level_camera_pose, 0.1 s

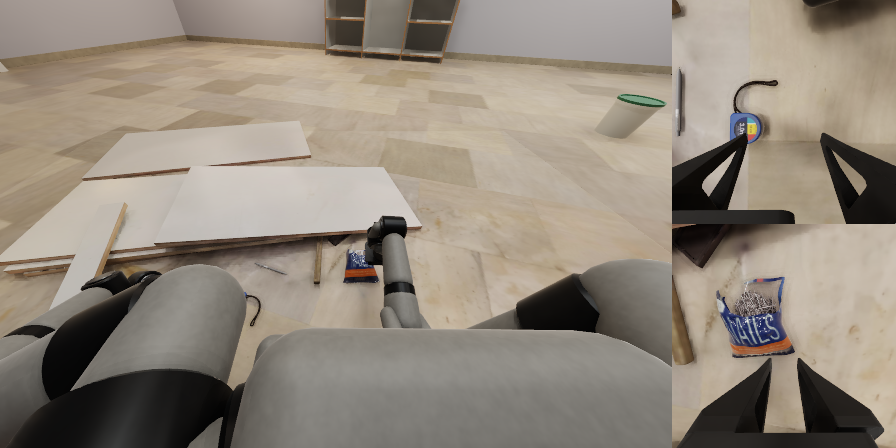R 153 634 430, 1 97 24, 100 0 -5, 31. L -354 636 260, 40 91 -10, -27 1 -96, 90. Base. Camera 738, 1 72 69, 100 -2 0
R538659357501597524600500495031 L411659315540591490473501404090 B500500500

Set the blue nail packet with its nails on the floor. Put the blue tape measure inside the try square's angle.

R538659358501597524600500495031 L411659315540591490473501404089 B510501500
